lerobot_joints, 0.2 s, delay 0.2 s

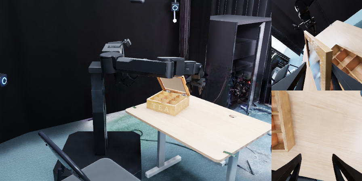R joints -94 35 102 -79 -93 10 71, 648 -161 187, 11 14 -98, 80 -60 0, 59. L joints 6 -25 1 134 28 -49 -41, 428 95 235, 60 -78 -17, -69 -40 -60, 45. Torso joints 180. Base. Camera 256 -1772 785, 0 94 -34, 100 0 0
{"right_j1.pos": -93.9, "right_j2.pos": 34.7, "right_j3.pos": 102.0, "right_j4.pos": -78.7, "right_j5.pos": -93.4, "right_j6.pos": 9.9, "right_j7.pos": 70.9, "right_grip.pos": 59, "left_j1.pos": 6.3, "left_j2.pos": -25.5, "left_j3.pos": 0.7, "left_j4.pos": 133.9, "left_j5.pos": 28.4, "left_j6.pos": -49.3, "left_j7.pos": -40.7, "left_grip.pos": 45, "t1.pos": 180.0, "forward.pos": 0.0, "left.pos": 0.0, "turn_left.pos": 0.0}

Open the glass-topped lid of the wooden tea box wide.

{"right_j1.pos": -94.7, "right_j2.pos": 34.2, "right_j3.pos": 105.0, "right_j4.pos": -78.4, "right_j5.pos": -94.8, "right_j6.pos": 10.1, "right_j7.pos": 69.8, "right_grip.pos": 60, "left_j1.pos": 8.2, "left_j2.pos": -28.7, "left_j3.pos": 4.1, "left_j4.pos": 130.5, "left_j5.pos": 42.3, "left_j6.pos": -38.0, "left_j7.pos": -48.9, "left_grip.pos": 44, "t1.pos": 180.0, "forward.pos": 0.0, "left.pos": 0.0, "turn_left.pos": 0.0}
